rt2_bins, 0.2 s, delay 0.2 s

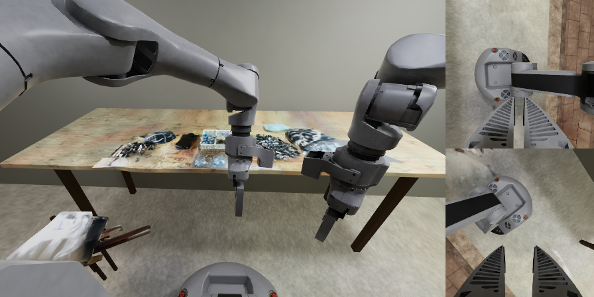R 64 -241 119, 0 0 -100, 78 -62 0, 58. L 144 -21 83, -33 1 -94, -94 2 33, 17. Base. Camera -225 23 552, 84 1 -54, 1 -100 0

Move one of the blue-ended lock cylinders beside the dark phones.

0 128 128 128 128 128 128 132 128 128 128 128 128 128 218 136 128 128
